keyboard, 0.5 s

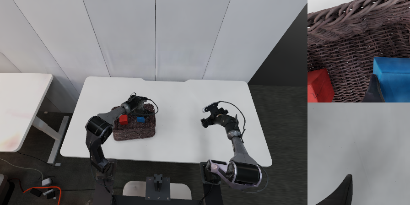R 327 896 461, -10 83 55, 87 -19 45, 98. L -95 958 500, 4 99 13, 98 -2 -18, 49. Camera 1105, -1 85 53, 100 1 0

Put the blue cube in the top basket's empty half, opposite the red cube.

L> f9 x42
